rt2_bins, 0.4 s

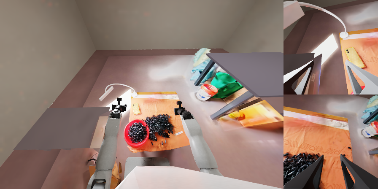R 591 -316 167, 72 -2 -69, 9 -99 13, 46. L 607 289 224, 81 9 -58, 1 -99 -15, 89. Base. Camera 160 60 938, 64 1 -77, 0 -100 0

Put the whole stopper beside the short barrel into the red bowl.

0 128 93 101 137 153 144 124 128 128 128 128 128 128 2 128 128 128
